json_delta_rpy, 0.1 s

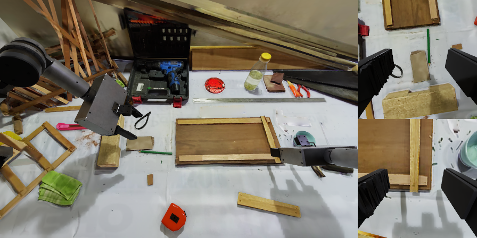R 420 -348 78, 37 2 -93, 6 -100 0, 71. L 479 170 157, -4 -45 -89, -100 9 0, 72. Camera 243 21 611, 50 1 -87, 1 -100 0

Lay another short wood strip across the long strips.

{"right": {"position": {"x": -0.6, "y": 1.8, "z": 0.0}, "rotation": {"roll": -0.1, "pitch": 0.0, "yaw": 0.6}, "grip": 1.00}}
